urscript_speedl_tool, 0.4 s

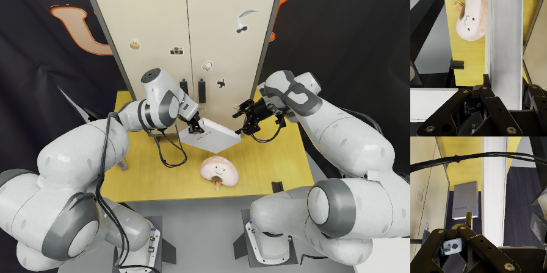R 120 844 528, -70 71 -6, 8 -1 -100, 74. L -24 842 515, 41 91 2, -8 1 100, 36. Camera 1313, -1 87 49, 100 1 0

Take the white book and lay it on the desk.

speedl(in_tool([0.000, 0.000, 0.000, 0.00, 0.00, 0.00]), a=5) # right
rq_move(37) # right
speedl(in_tool([-0.006, -0.001, 0.000, 0.00, -0.01, 0.03]), a=5) # left
rq_move(254) # left
